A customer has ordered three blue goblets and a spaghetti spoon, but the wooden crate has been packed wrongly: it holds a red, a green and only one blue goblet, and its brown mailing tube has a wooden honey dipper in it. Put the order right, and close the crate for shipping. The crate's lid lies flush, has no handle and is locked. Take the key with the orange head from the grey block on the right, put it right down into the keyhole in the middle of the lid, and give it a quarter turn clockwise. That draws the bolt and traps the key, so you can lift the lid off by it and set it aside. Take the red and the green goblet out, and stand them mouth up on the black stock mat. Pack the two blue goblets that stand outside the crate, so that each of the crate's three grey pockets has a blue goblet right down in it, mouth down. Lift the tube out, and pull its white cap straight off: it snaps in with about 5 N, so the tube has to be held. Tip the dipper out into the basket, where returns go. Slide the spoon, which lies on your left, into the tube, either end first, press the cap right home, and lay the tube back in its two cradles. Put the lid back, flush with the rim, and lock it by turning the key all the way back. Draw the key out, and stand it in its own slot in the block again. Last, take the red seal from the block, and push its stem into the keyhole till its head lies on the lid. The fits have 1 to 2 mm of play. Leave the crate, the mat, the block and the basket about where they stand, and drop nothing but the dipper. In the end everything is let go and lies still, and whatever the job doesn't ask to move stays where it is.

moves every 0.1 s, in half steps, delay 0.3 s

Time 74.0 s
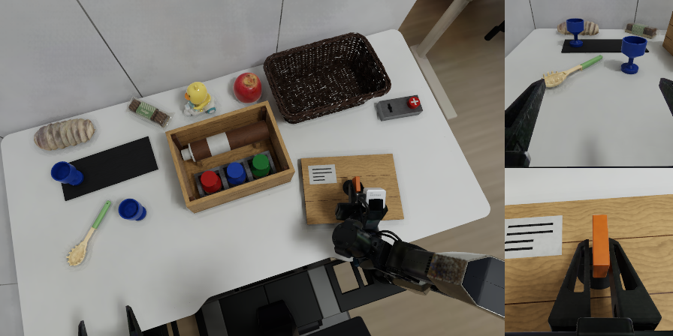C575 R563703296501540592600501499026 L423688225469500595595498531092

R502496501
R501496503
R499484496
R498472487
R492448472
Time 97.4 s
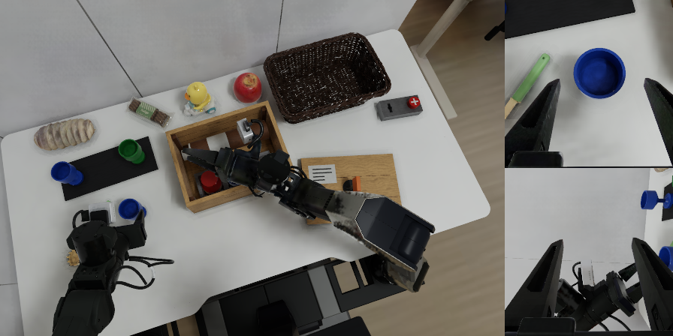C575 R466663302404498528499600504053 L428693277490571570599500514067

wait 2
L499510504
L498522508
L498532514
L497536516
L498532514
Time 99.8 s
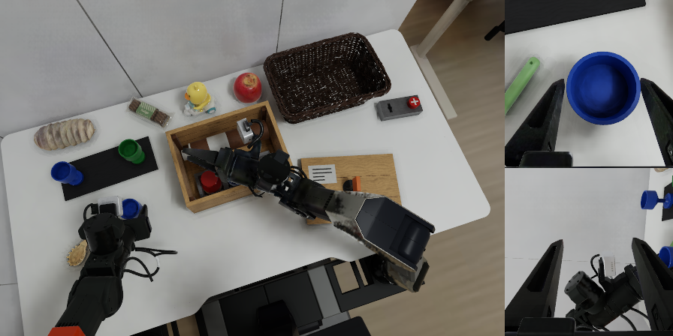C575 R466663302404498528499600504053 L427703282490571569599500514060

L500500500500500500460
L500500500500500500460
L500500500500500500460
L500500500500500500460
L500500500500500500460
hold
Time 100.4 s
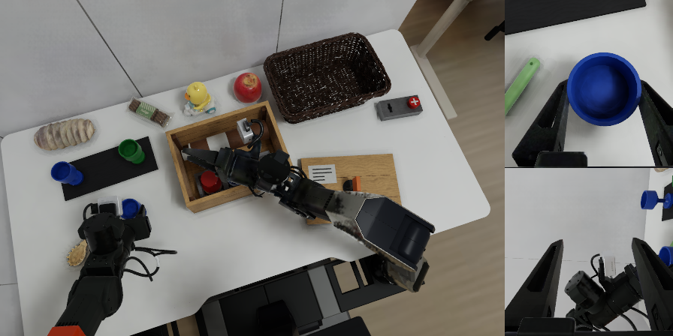C575 R466663302404498528499600504053 L427703282490571570599500514050

hold
L500480500
L500460500
L500424500
L501390504
L503386509511498493490
L507400511511498485490
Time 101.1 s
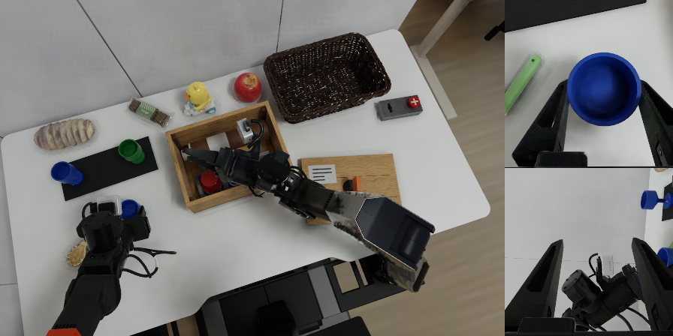C575 R466663302404498528499600504053 L427699281490574566599501514050

L509436511509496473490
L512456514511496466490
L513472513510496463490
L513476513510494463490
L512476514510494463490
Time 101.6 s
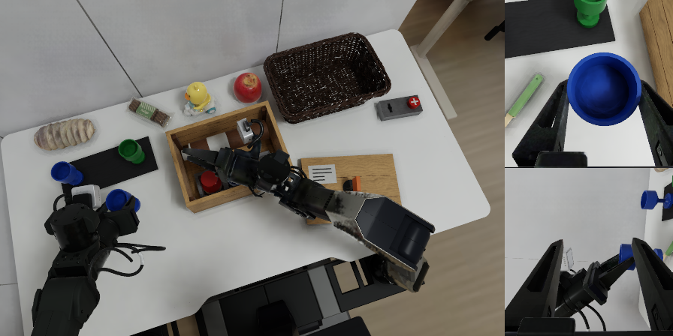C575 R466663302404498528499600504053 L430680284502570572597482515050

L513476513510496463490
L511476510510496463490
L511474510510494463490
L513478511510494463490
L515478511511496461490
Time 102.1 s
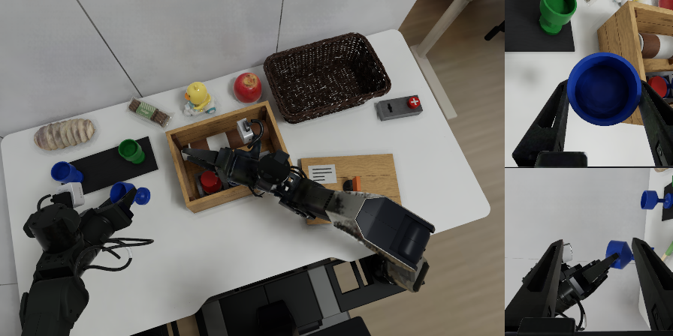C575 R466663302404498528499600504053 L434674287522560577584449516050

L514478509510496463490
L514478509510496463490
L514478509510496463490
L513480511508496463490
L516480509508498463490
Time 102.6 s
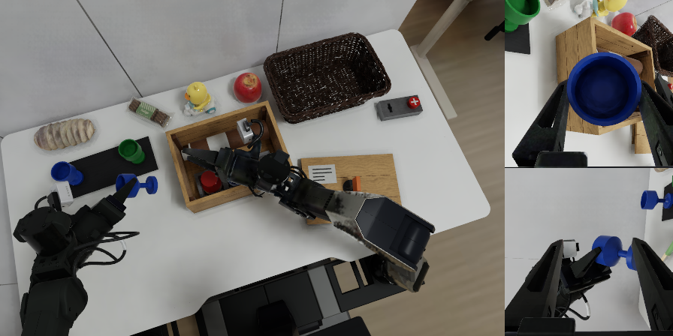C575 R466663302404498528499600504053 L438669290537543582561422514050

L518480510510498463490
L518482510510498463490
L520484511510498463490
L522494509509498467490
L525502508506500475490
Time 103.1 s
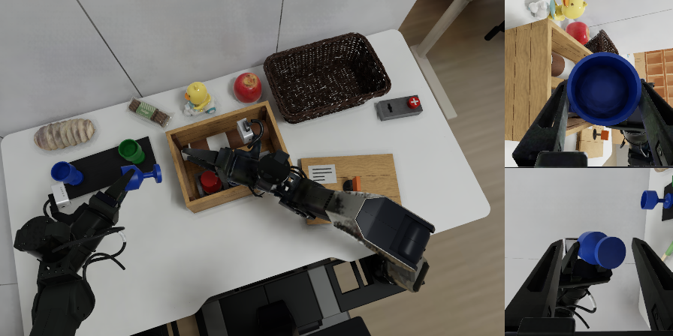C575 R466663302404498528499600504053 L441662293545521587529405508050

L521506507504500480490
L513504504502500486490
L512506502501500490490
L514506502503500491490
L516508503503500491490
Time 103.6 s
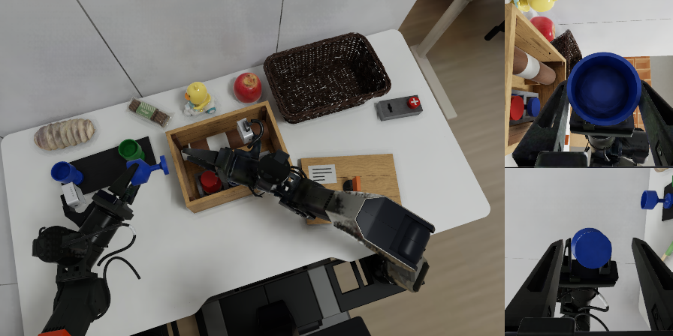C575 R466663302404498528499600504053 L445661295547506588508400503050

L516512503501500490490
L512506502
L506504500
hold
hold
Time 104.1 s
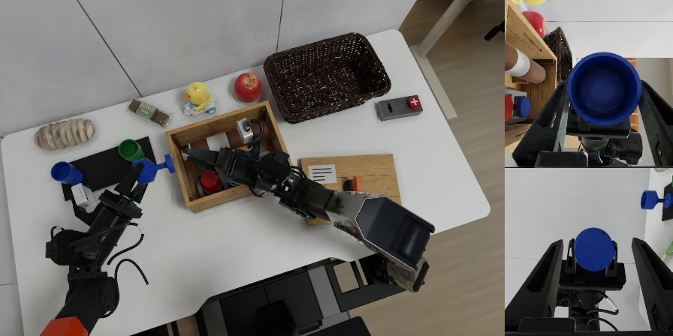C575 R466663302404498528499600504053 L448663296547501588500400501050

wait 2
R494500498
R489500494
R477502488
R470508482500498500500
R472512482
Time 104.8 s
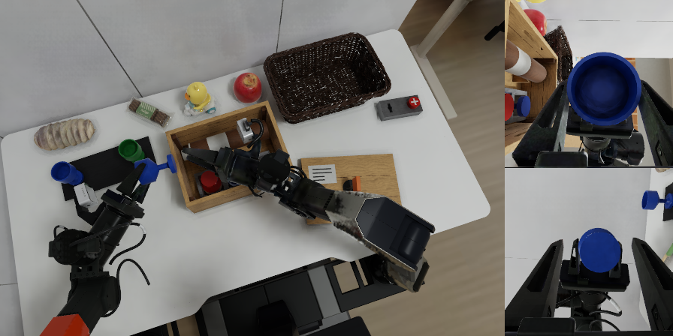C575 R466662302404497528498600505053 L448663296547501588500400501050

R475514487
R480510491
R480508491
R480510489
R483510488 L504500499
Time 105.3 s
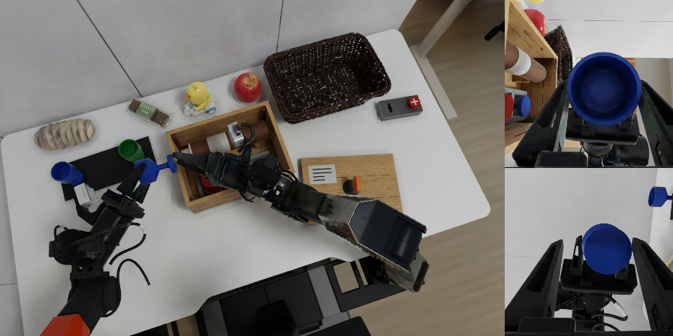C575 R461661299404496528497600505053 L448663296546501589500400501050

R482510486 L507500498
R478510484 L507500498
R478512482498494499460 L509500497
R483512482500494500460 L509500497
R486506479500494500460 L511502497
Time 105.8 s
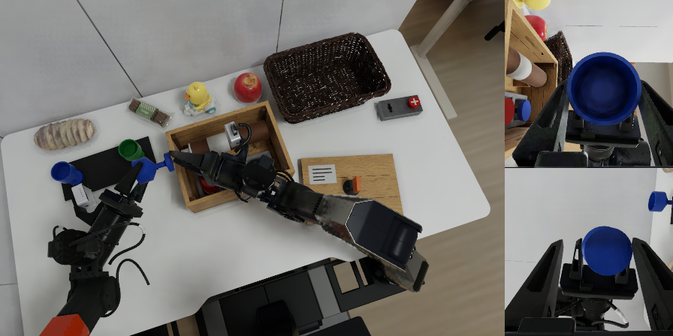C575 R459661300405496531498600505053 L446663297544501590500400501050

R487496477501492503478 L514504496
R487492475501492503494 L511506497
R487490475501492503500 L511508497
R487490475501492503500 L511508499
R487492475501492503500 L511508499
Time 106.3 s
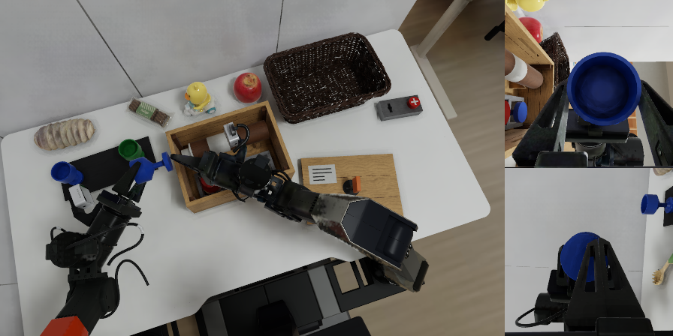C575 R458664301405499532500600504000 L446661296544499590500400499050

R487492475501492503500 L511508499
R487492475501492503500 L511508499
R487492475501492503500 L511508499
R487492475501492503500 L511508499
R487492475501492503500 L511508499
R487492475501492503500 L511508499
R487492475501492503500 L511508499
R487492475501492503500 L511508499
R487490475501492503500 L511508499
R487490475501492503500 L511508499
R489492475501492503500 L511508497
R489492475501492503500 L511508497
R487492475501492503500 L511508499
R499492479503492505500 L511508499
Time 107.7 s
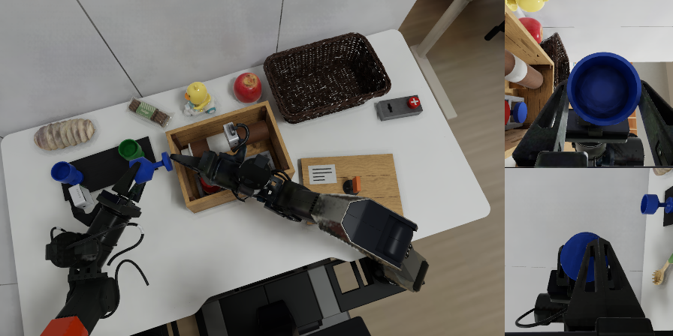C575 R458664301405499532500600504000 L446661296544499590500400499050

R508490482503492505500 L511508497
R513492485501492503540 L511508499
R516492490500494500540 L506506500
R515494494500496500540
R510502495500496500533 L497498501
R511508499499498497519 L493496502
R513514504497500495508 L493494502
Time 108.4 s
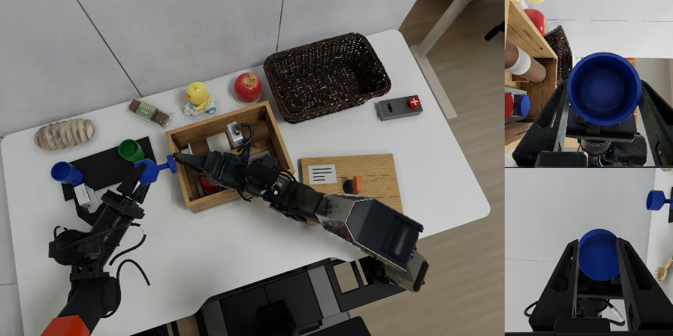C575 R461661300404495529497600506042 L448663296548502588500400502050

R516512509 L493494502
R517508514 L493498502
R518504516 L493500502
R514504515 L496498501
R510504514
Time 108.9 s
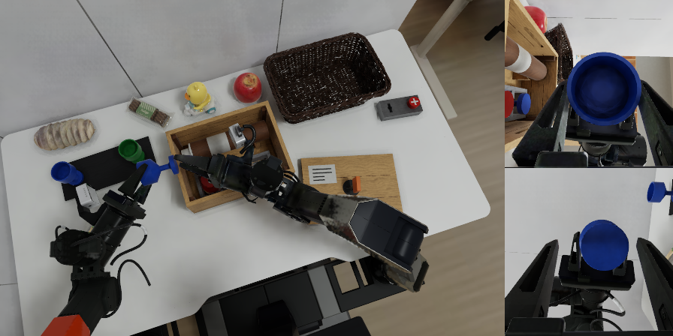C575 R463662298403496526498600505061 L449663296548501588500400502050

R507504511
R506504513
R506504513
R506504513
R506504508
R504504506
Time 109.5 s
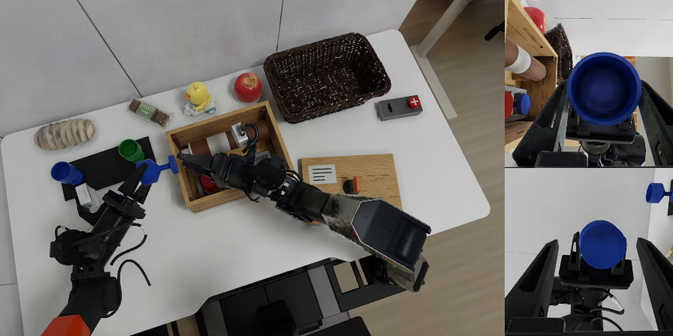C575 R464662299404496526498600505061 L449663296548501588500400501050

hold
hold
hold
hold
R489504496
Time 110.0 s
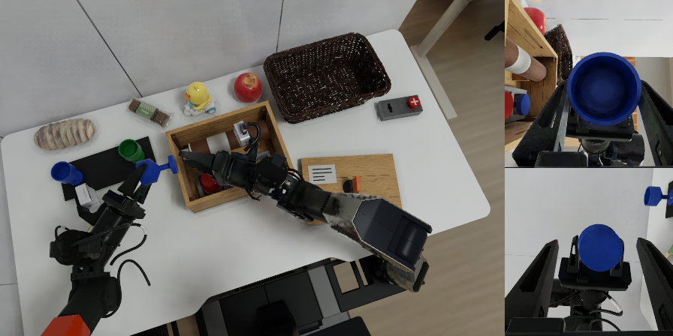C575 R464663300404497527498600505061 L448663296547501588500400501050

R480506491501500498500
R478508489
R475512486
R477512488
R478510489
R478508489
R484508491
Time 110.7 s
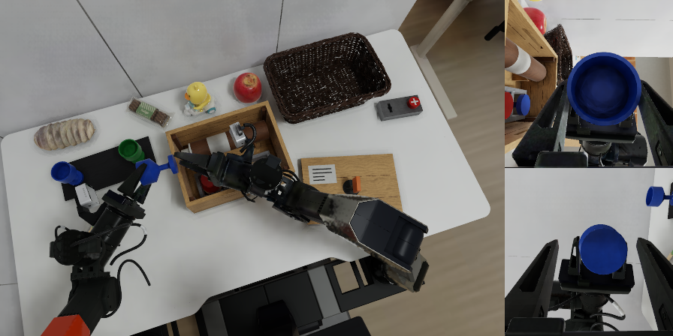C575 R461662299404497528498600505061 L448663296547501588500400501050

R484508491
R484508492
R486508491501498498460
R490508492501498498460
R494508494501498498460
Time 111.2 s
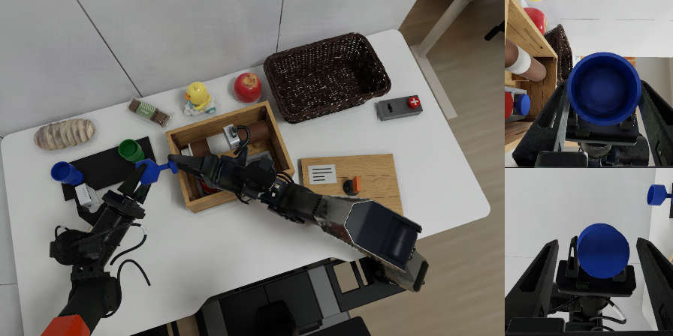C575 R459662298404497528498600505061 L448663296547501588500400501050

R494504494503498499461
R494502494503498499461
R494502494502498501461
R496502494
R496504494
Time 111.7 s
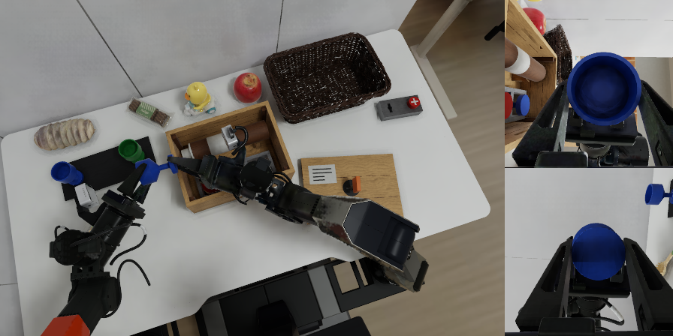C575 R458663298404498527499600505039 L448663296547501588500400501050

R497504495
R497504495
R497502495
R497502495
R497502495
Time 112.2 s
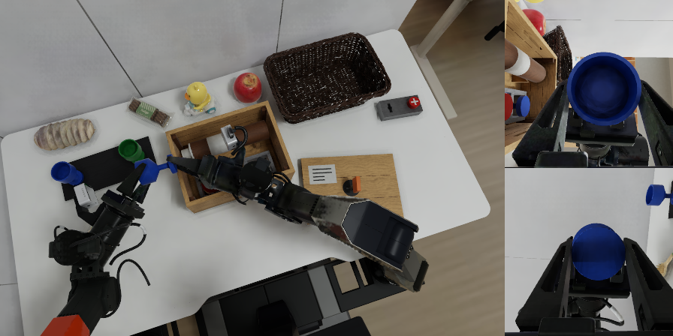C575 R458663298404497528499600505039 L448663296547501588500400501050

R497502495
R499502497
R499502497
R499502497
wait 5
L500502500500500500519
L500500500500500500519
L500498500501500503516
R507492517497506501490
R509490518497506501490
R508492515499506502490
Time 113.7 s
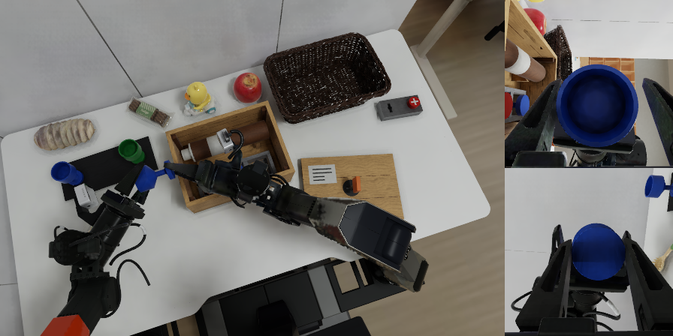C575 R456665295403498524500600507039 L448663296547501588499400502067

R505492510
R516492509
R530492512
R549496516502500494490
R560498517504500489490
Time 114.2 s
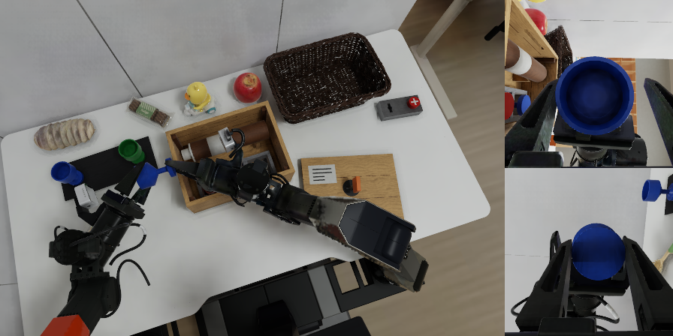C575 R457665297404499526500600506039 L448663296547501588499400502067

R561496518509502478490
R558498517512502470490
R555490512514500469490
R553484511517500468490
R553488513515500467490
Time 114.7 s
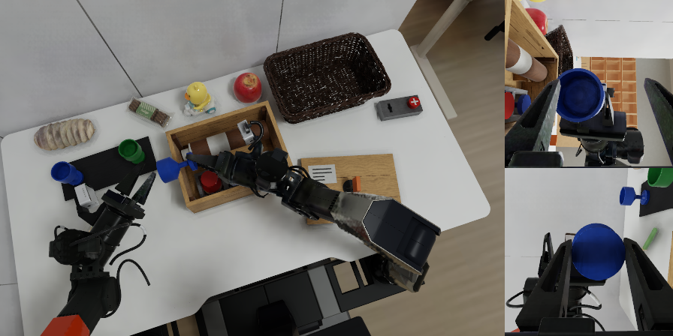C575 R470669301405514527517598510039 L448663296547502588500400502068

R553490513515500467490
R553492513515500467490
R553494513513500466490
R550496514513500466490
R550498514515502467490
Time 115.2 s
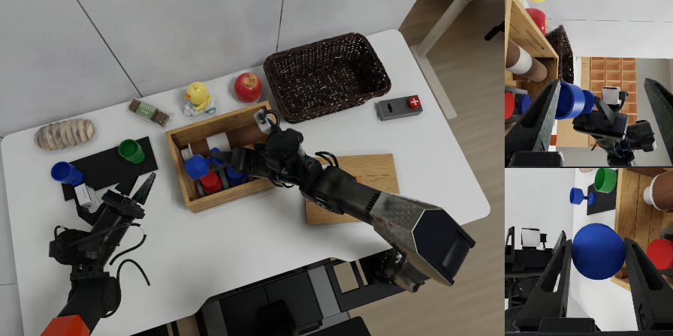C575 R482670304413541529548585522039 L448663296547502588500400502068

R550500514514502465490
R550504514512500464490
R547502516514500465490
R547508516514500465490
R542512512512498464490
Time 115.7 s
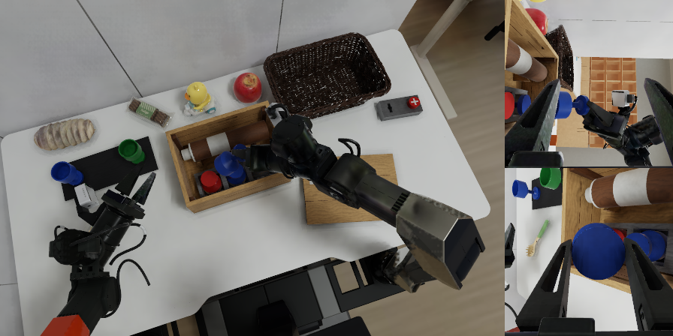C575 R495671307430563535572562531039 L448663296547502588500400502068

R541518511512500462490
R527532509512500462490
R513544504511498461490
R496556499507496465490
R487558496506496470490
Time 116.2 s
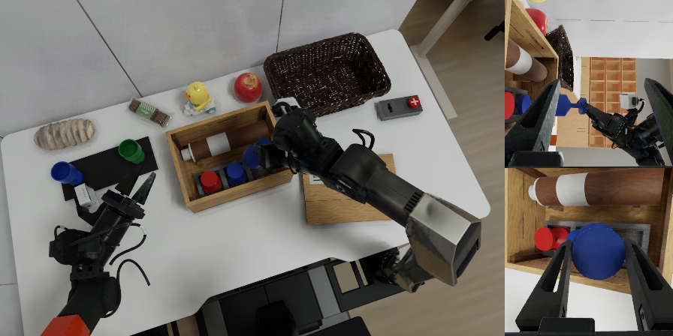C575 R507673311453576545587532536039 L448663296547502588500400502068

R485552495504496476490
R489538494502496482490
R492530493502498486490
R492526493502498488490
R492526491499498489490
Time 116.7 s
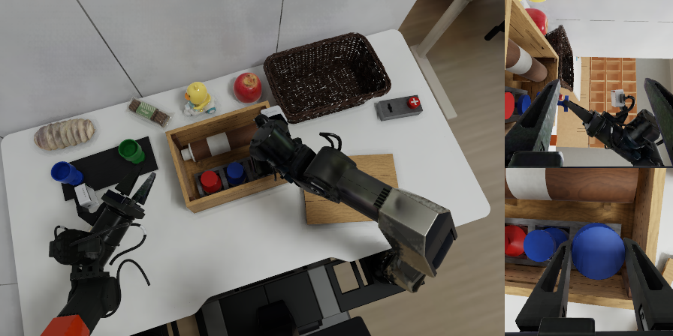C575 R507684312471582549592510538039 L448663296547502588500400502068

R494526492501498490490
R494522494501498492490
R494522492501498492490
R494518492500498494490
R491514489
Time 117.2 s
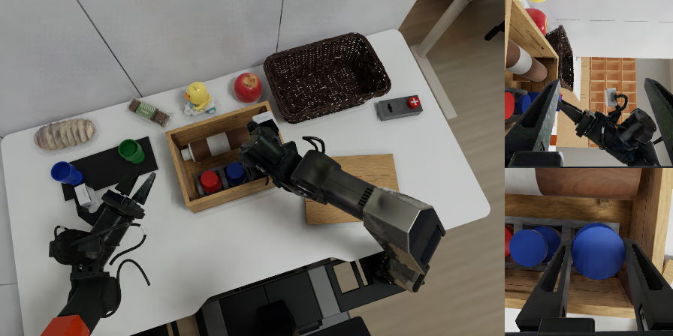C575 R506688311476583551592503539039 L448663296547502588500400502068

R492508491
R496506492
R497506495
R497504495
R497504495
